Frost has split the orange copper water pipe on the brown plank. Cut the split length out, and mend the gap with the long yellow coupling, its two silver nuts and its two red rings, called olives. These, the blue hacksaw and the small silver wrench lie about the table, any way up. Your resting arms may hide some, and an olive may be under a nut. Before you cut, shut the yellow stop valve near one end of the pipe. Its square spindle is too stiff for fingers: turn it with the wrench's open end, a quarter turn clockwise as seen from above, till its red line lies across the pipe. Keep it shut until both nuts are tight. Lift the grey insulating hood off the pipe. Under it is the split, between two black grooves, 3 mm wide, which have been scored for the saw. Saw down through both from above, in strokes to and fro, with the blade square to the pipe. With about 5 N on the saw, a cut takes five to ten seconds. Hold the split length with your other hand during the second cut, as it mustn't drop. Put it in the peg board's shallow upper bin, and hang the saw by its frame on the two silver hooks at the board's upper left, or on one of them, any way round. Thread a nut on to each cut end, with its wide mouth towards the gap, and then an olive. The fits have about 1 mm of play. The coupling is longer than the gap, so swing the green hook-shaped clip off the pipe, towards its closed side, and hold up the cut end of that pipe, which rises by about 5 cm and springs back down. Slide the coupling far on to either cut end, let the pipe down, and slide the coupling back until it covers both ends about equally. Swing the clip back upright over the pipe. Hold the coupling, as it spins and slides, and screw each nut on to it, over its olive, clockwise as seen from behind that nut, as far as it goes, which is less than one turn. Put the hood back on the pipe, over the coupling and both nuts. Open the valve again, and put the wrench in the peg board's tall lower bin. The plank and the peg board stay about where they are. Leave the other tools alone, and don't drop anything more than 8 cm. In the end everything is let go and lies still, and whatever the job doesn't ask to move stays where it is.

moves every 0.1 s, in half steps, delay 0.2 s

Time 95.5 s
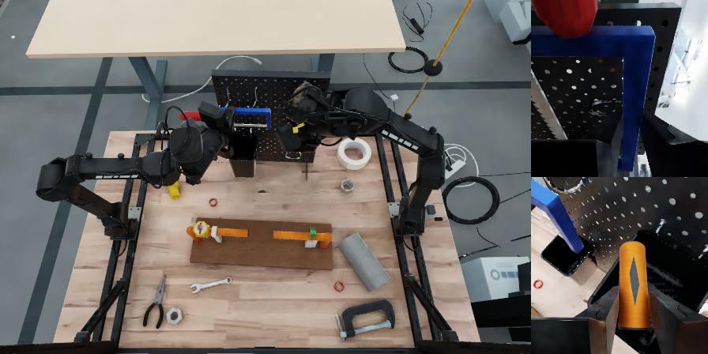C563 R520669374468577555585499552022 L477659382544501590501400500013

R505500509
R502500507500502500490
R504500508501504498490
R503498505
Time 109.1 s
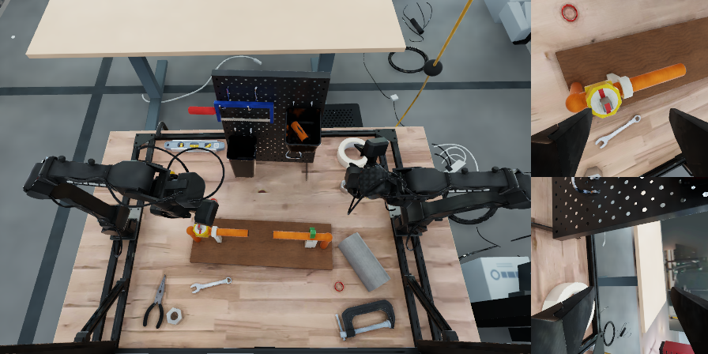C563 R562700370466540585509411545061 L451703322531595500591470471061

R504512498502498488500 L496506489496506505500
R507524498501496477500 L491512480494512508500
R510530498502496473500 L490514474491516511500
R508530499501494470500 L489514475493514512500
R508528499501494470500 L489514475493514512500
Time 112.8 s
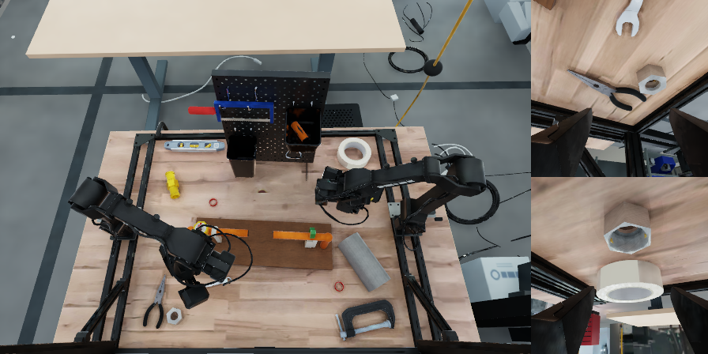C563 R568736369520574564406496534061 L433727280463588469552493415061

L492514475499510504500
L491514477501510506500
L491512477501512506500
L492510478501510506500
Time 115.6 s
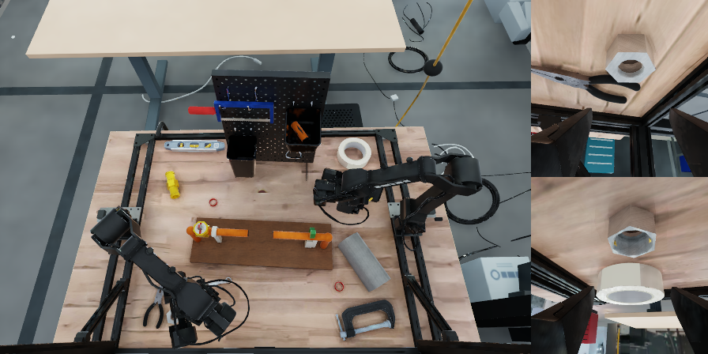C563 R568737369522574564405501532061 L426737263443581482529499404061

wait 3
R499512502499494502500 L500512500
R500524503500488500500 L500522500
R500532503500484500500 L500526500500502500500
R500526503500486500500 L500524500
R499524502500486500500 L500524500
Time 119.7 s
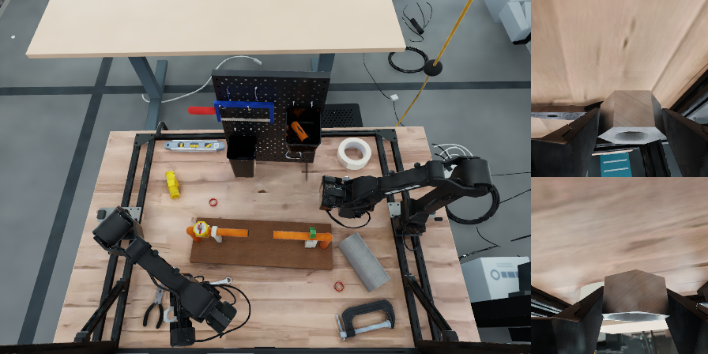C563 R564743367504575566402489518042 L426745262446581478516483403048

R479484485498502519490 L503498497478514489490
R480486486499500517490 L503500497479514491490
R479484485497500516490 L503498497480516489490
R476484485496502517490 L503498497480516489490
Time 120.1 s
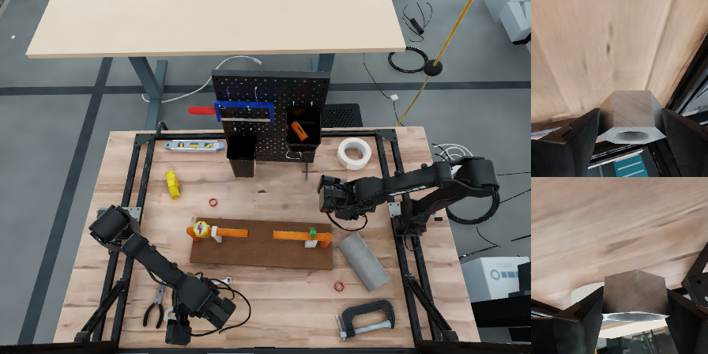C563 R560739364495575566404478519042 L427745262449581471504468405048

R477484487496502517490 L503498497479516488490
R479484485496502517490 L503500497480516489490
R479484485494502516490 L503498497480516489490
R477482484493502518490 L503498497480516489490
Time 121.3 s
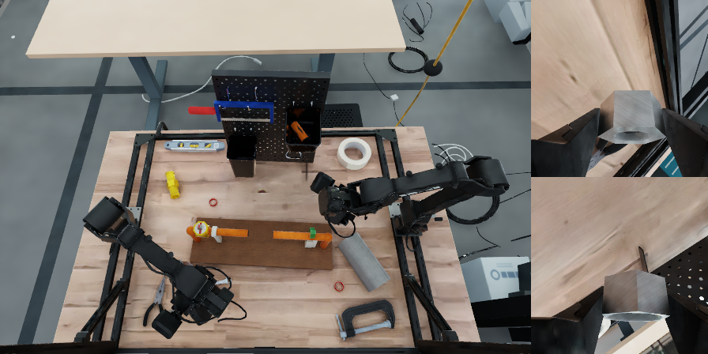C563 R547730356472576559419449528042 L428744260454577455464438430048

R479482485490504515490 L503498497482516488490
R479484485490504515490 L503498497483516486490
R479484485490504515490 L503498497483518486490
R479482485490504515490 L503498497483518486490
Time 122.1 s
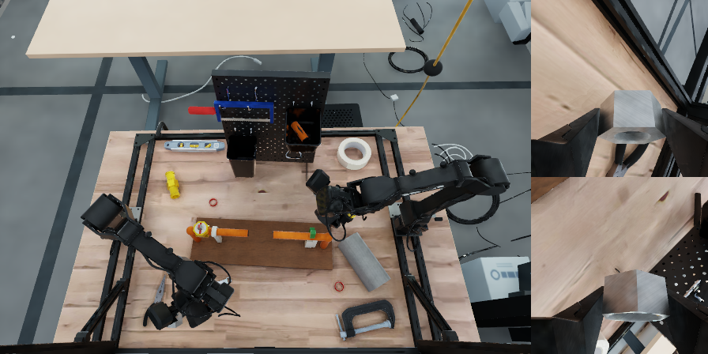C563 R538724351460576552433437540042 L428744259456573447439433458048

R479484485489506514490 L503498497483518486490
R477482487490506512490 L503498497483516486490
R479484488488506511490 L504498495483518486490
R479484485487506513490 L501500498484518484490
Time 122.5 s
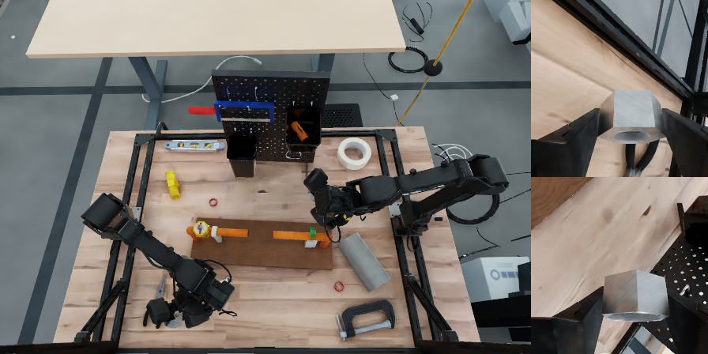C563 R533721348455575548441434547042 L429744259456570444429435474048

R480486483487504513490 L503498497484518484490
R479484485487504513490 L503498497484518484490
R477482487487506513490 L504498495483518486490
R477482487487506510490 L503498497483518486490
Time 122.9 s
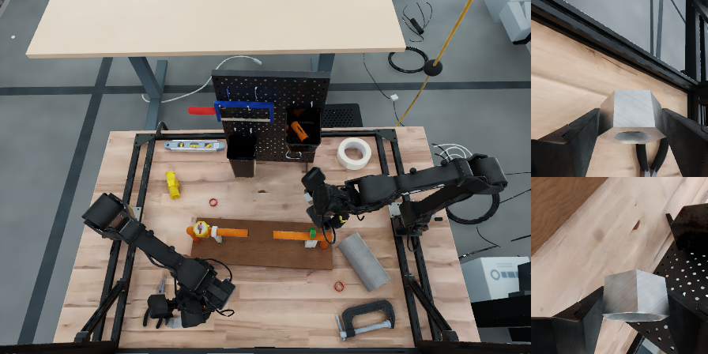C563 R529718345450575544449434555042 L429743258456568442420440490048

R479484485487506510490 L504498498486518486490
R479484485487506510490 L504498498486520486490
R479484485485506511490 L504498495486520486490
R479486485485506511490 L503500497486518486490
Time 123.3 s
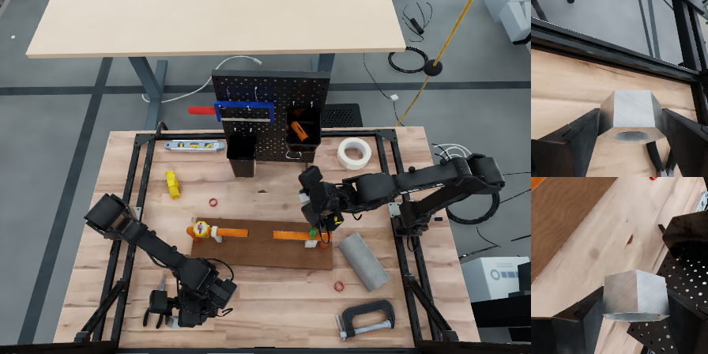C563 R525714342446575539456436563042 L430743258455566440415449507048

R477486484485506511490 L503498497483518486490
R476488485487506510490 L504498498485520487490
R476492482487506510490 L504496498486520486490
R476492482485508509490 L503498497486520486490
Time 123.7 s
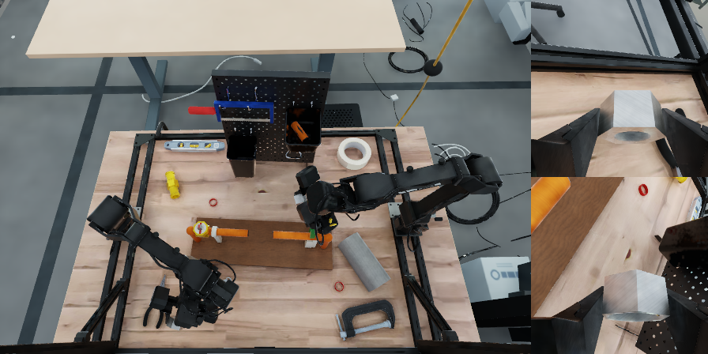C563 R520712339442574535464439571042 L430743257453564439412458524048

R474494481484506510490 L501500496486520486490
R474498484485506509490 L503498497485520487490
R476502482485506509490 L503498497485520487490
R476502482485506509490 L504496495485520487490
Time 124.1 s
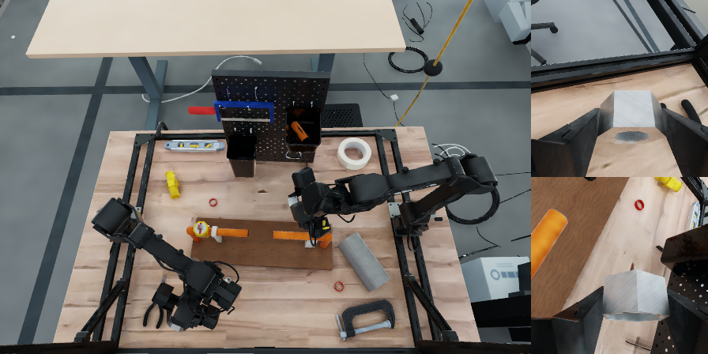C563 R515711336439573530472444578042 L431743256450563440413470540048

R476506482484508507490 L504498495487520487490
R476504482482506509490 L504496495487520487490
R477506484485506509490 L503498497485520487490
R476510485485506509490 L504498498485520487490
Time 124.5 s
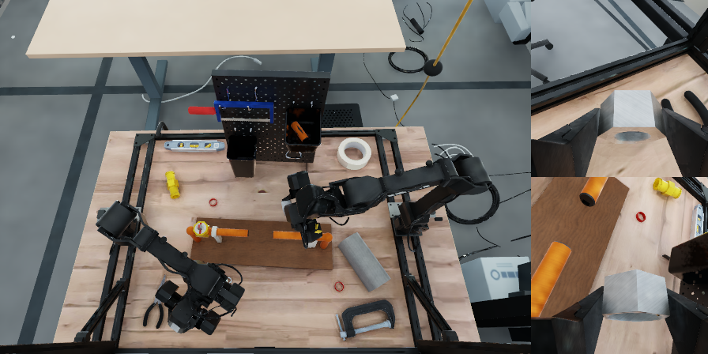C563 R510711332436573526480451585042 L431743256447561441418482554048

R474510484484508507490 L504498495485520487490
R477508484482508506490 L503498497486520489490
R477506484484508507490 L503498497485520487490
R476508482484506507490 L504500498489512494490
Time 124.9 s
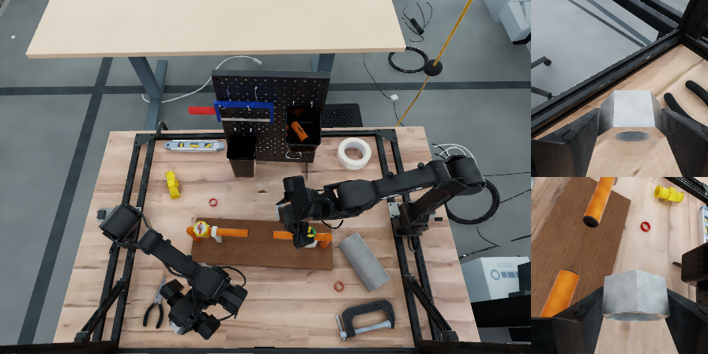C563 R505713329433571522487460591042 L432742255444559442426495567048

R474508484482506506490 L503504500
R474508484482506506490 L501506498
R474506484484506507490 L501506498
R476508482485506506490 L500506500
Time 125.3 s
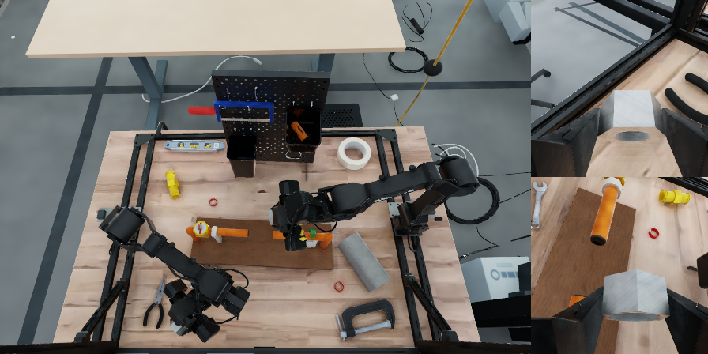C563 R500715326431570517493470595042 L432743255442558443431501572048

R476508482483506504490 L500506500
R477508484481506505490 L500506500
R476508485483508504490 L500506500
R477508484483506504490 L500506500
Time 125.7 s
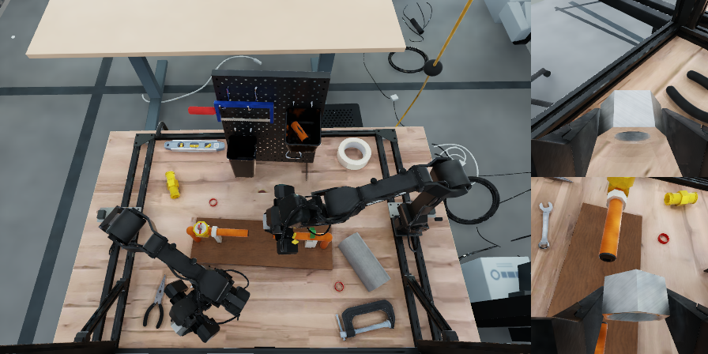C563 R496716323429569513499481598042 L432744255442558443431501572048

R476506482483506504490 L500506500
R477508484483506504490 L501504498
R479508485485506503490 L500506500
R485504490489504504490 L500504500
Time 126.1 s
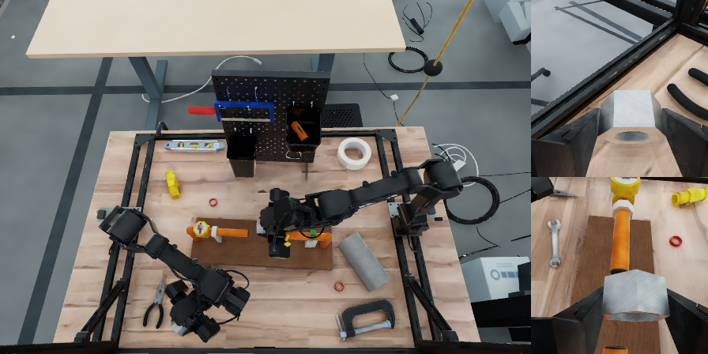C563 R491718320427568508504493600042 L432745255442558443431501572048

R492510494 L500506500
R496516499 L500508500
R497518500 L500510500
R499518502 L502508501
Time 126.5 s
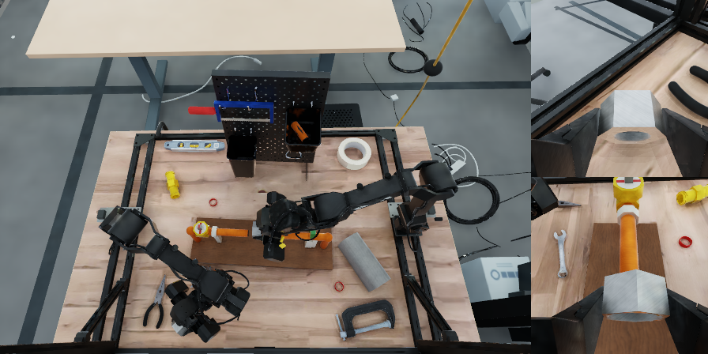C563 R488720318426567506507499600042 L432746255442558443431501572048

R498516499 L501506498
R499510502 L502504501
R498510499 L500504500
R498510499 L501504498
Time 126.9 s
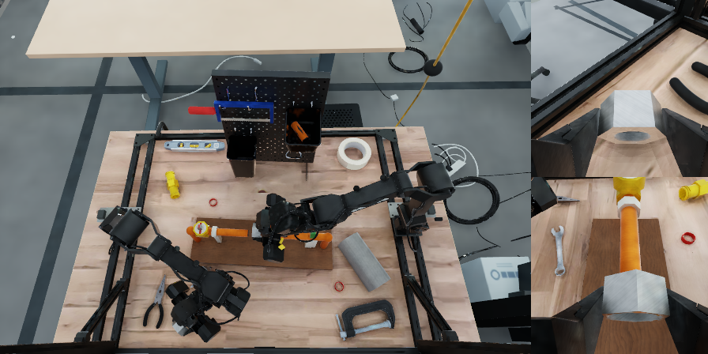C563 R488723318426567506507499600042 L432748255442558443431501572048

R498512499 L500506500
R498510499 L502506501
R498510499 L500504500
R499510502 L500504500
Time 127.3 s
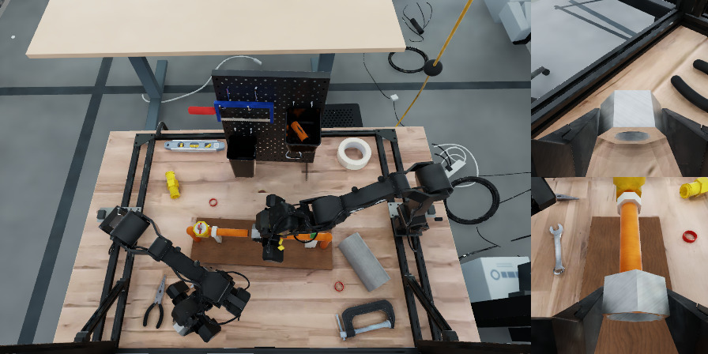C563 R487724318426567506507499600042 L432749255442558443431501572048

R499506502
R500508500
R501510498
R500508500
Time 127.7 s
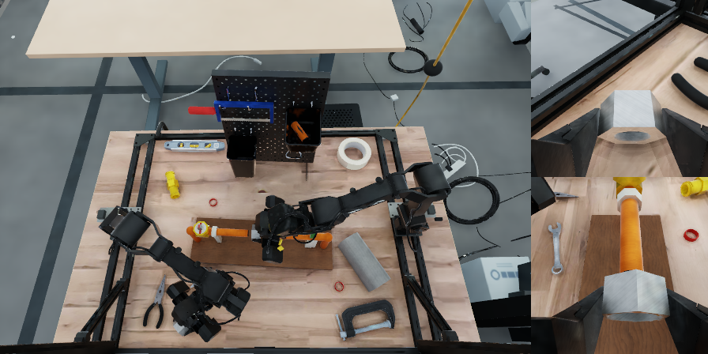C563 R487726318426567506507499600042 L432750255442558443431501572048

R500508500 L500500500500500500514
R497508500 L501500498500500500505
R497508500
R498510499 L501500498500500497509
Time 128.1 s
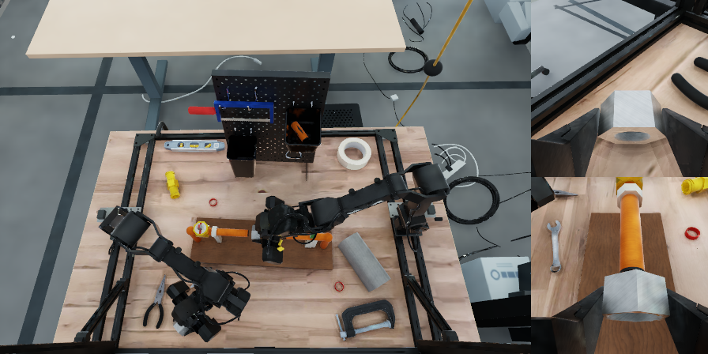C563 R487727318426567506507499600042 L432750255442558443431501572052

R501508498 L500500500500500500511
R501506498 L500498500500500500507
hold
hold
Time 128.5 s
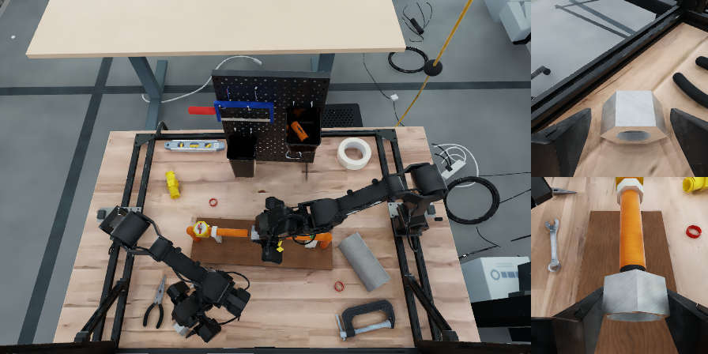C563 R487729318426567506507499600042 L432750255442558443431501572062

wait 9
R497500500
R496498502499500504490
R492498501
R490500502
R490500502
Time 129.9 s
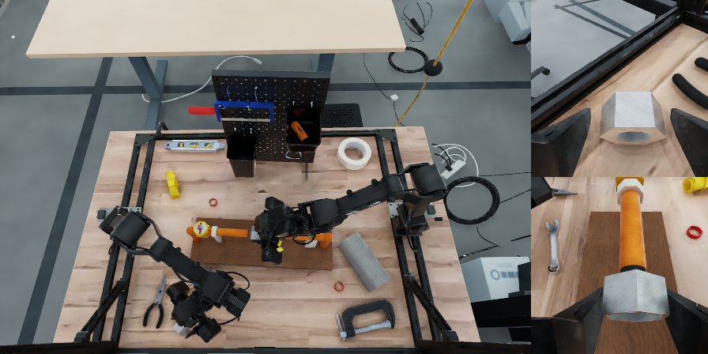C563 R486729318425566506507499600042 L432750255442558443431501572063

R489500501
R489496501
R489498501
R490500502
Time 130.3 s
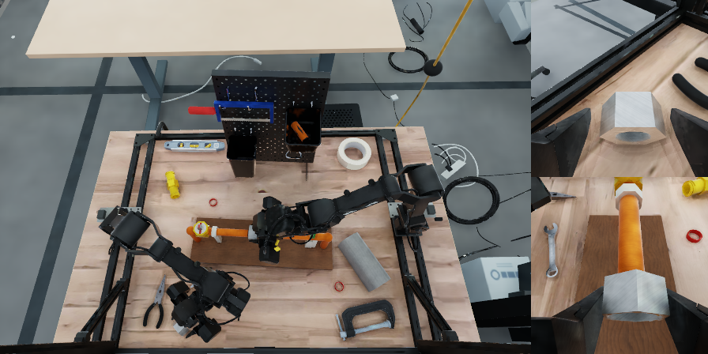C563 R484729318425566506507500600042 L432750255442558443431501572063

R490500502
R490498500
R490500500
R489498501
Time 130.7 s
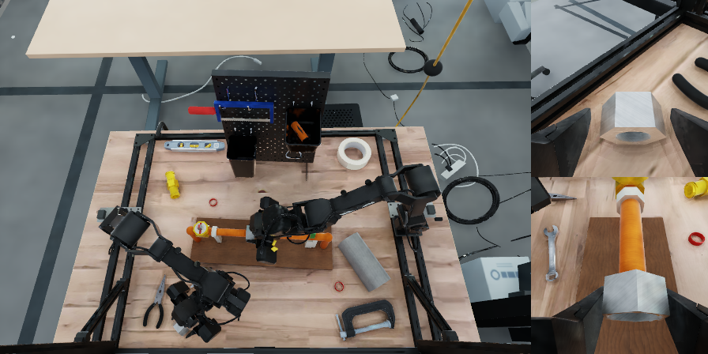C563 R482729318425566506507500600042 L432750255442558443431501572063

R489498501
R490498500
R489498501
R490500502
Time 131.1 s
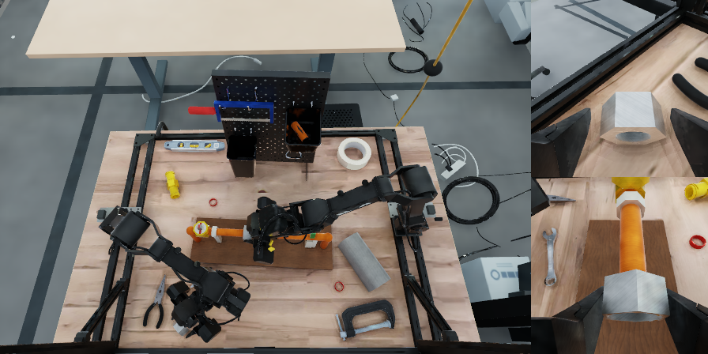C563 R480729318425566506507500600042 L432750255442558443431501572063

R490498502
R490498502
R487498500
R487498503
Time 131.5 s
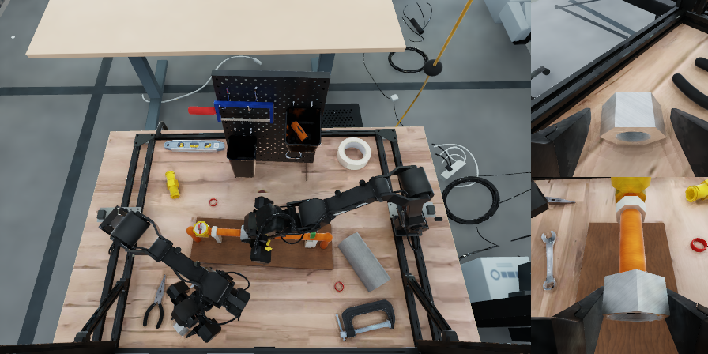C563 R479729318425566506507500600042 L432750255442558443431501572063

R489498501
R490498500
R489498501
R489496501
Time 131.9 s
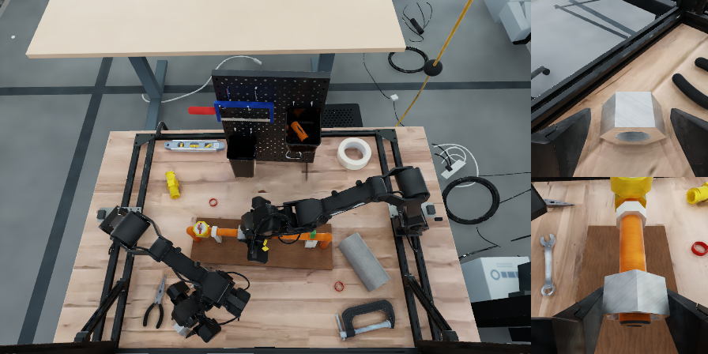C563 R476729318425566506507500600042 L432750255442558443431501572063

R490496502
R490498502
R489498501
R490498500
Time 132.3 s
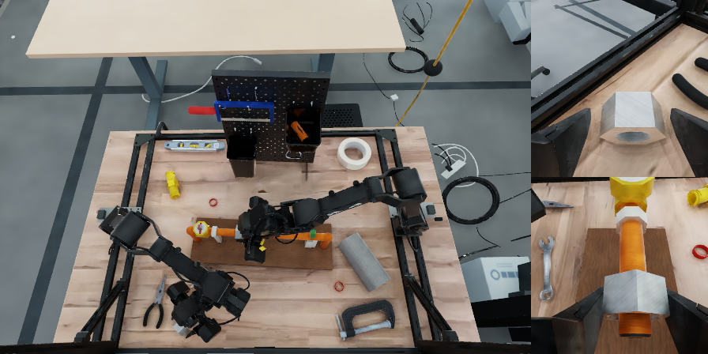C563 R475729319425566506507500600042 L432750255442558443431501572063

R489498501
R489500501
R489496501
R493498502499502502515
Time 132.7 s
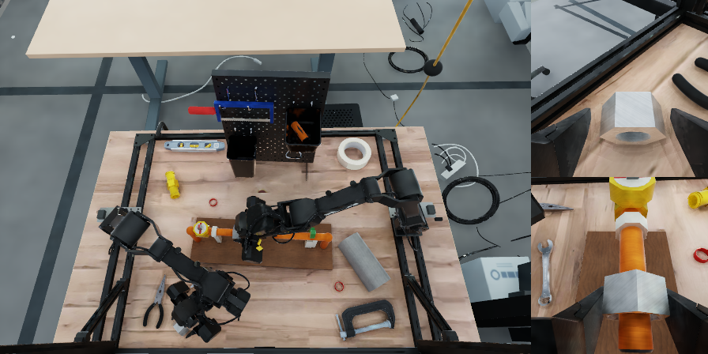C563 R473729319425566506507500600042 L432750255442558443431501572063

R497498500500500503515
R500498500500500500512
hold
hold
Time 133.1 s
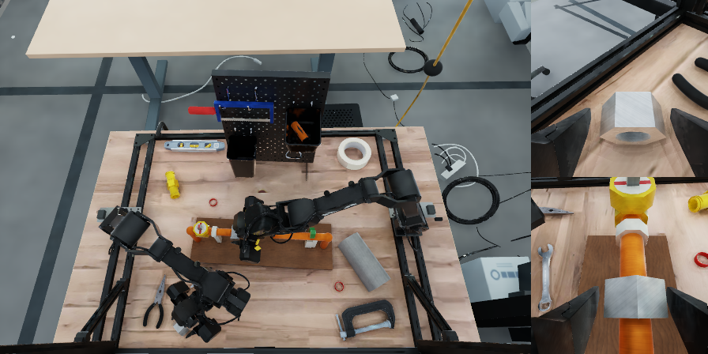C563 R471729319424565505507500600054 L432750255442558443431501572063

hold
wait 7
R507460501 L499460502
R513422500 L499420502
R516434490497500497500 L500434500503490497500
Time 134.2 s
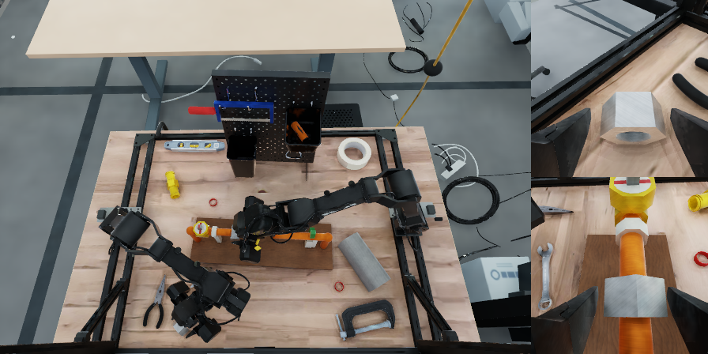C563 R472728319425566506507500600055 L432749255442558443431501572063

R517468483494498492500 L500468500508482496500
R517488480493498489500 L501488498508478496500
R518486481493498489500 L501492498508472496500
R518484478493498489500 L503496500509466495500
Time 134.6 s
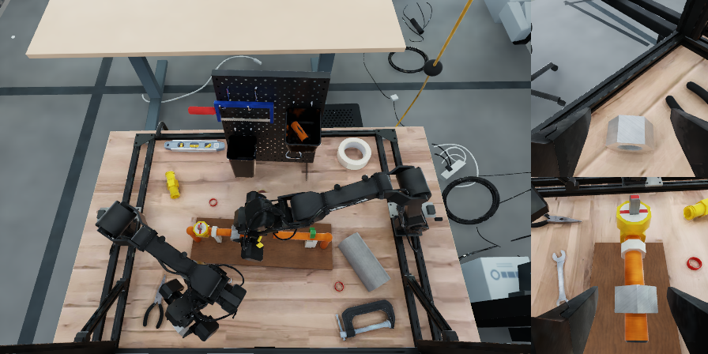C563 R474717317427568504507502600055 L432738255448561441425500566063

R518488478493498486500 L503500500510460498500
R518490478492496488500 L504498498508460499500
R521490478493496489491 L501498498504460501500
R522494479493498489491 L501498498503460503500
